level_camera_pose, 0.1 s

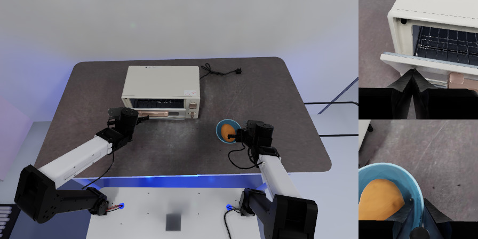R 266 769 420, -17 63 76, 97 22 3, 10. L -232 699 477, -13 50 85, 99 0 15, 0. Camera 865, -1 84 54, 100 2 0
R566692355483563576597522503010 L442675369487550585599500515000

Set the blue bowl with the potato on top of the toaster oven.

R567690354484564575597523502000 L442673374487551585599501514000
